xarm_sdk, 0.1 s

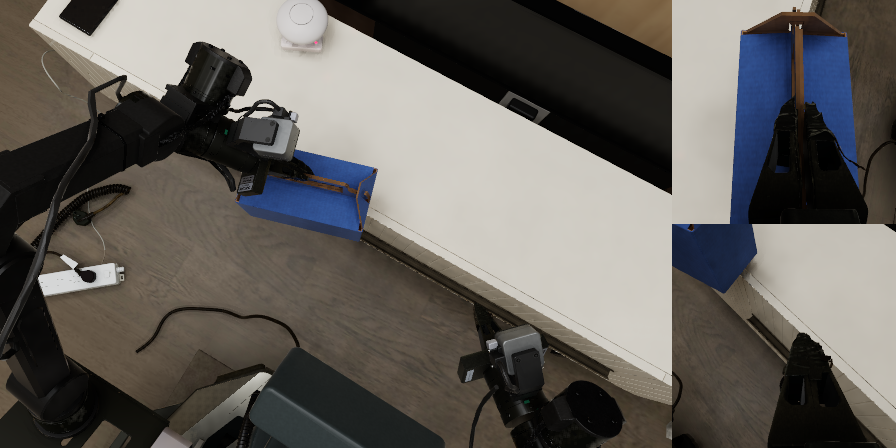R 377 -118 207, 62 63 -46, 71 -70 0, 0. L 417 175 212, 24 -78 -58, -96 -29 0, 5. Camera 277 43 869, 15 9 -98, 51 -86 0
right.set_servo_cartesian([376.6, -117.9, 207.3, -180.0, -62.7, 45.6])
right.set_gripper_position(0)
left.set_servo_cartesian([416.9, 175.2, 212.5, -179.7, -54.5, -73.4])
left.set_gripper_position(42)

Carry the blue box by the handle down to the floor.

right.set_servo_cartesian([376.7, -117.8, 207.1, -180.0, -62.7, 45.7])
left.set_servo_cartesian([394.1, 165.4, 212.3, -179.9, -54.7, -73.4])
left.set_gripper_position(0)
